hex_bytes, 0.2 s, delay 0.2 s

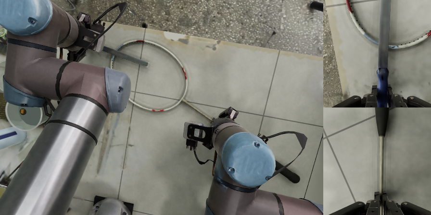R 110 623 -121, 0 100 1, -57 0 -82, 7. L -277 616 122, -10 99 3, -32 -1 -95, 19. Camera 642, -9 99 -12, 100 9 0

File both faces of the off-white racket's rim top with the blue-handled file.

800800800800800800FFA7657FF80C800800800FF0
